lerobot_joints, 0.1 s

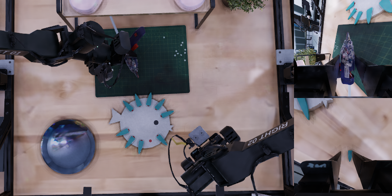R joints 38 115 76 -51 0 91, -225 -177 29, 0 0 -100, 61 -79 0, 26. L joints 12 97 40 14 11 81, 49 47 75, -4 -75 -66, -27 64 -72, 33. Camera -115 -5 844, 6 0 -100, -2 -100 0
{"right_j1.pos": 38.4, "right_j2.pos": 115.2, "right_j3.pos": 76.0, "right_j4.pos": -50.9, "right_j5.pos": -0.4, "right_j6.pos": 91.0, "right_grip.pos": 32, "left_j1.pos": 12.0, "left_j2.pos": 96.9, "left_j3.pos": 40.4, "left_j4.pos": 13.9, "left_j5.pos": 10.5, "left_j6.pos": 81.3, "left_grip.pos": 41}

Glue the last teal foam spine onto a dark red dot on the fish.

{"right_j1.pos": 40.2, "right_j2.pos": 112.4, "right_j3.pos": 70.6, "right_j4.pos": -48.2, "right_j5.pos": -0.4, "right_j6.pos": 93.6, "right_grip.pos": 34, "left_j1.pos": 12.0, "left_j2.pos": 96.9, "left_j3.pos": 40.4, "left_j4.pos": 13.9, "left_j5.pos": 10.5, "left_j6.pos": 81.3, "left_grip.pos": 0}
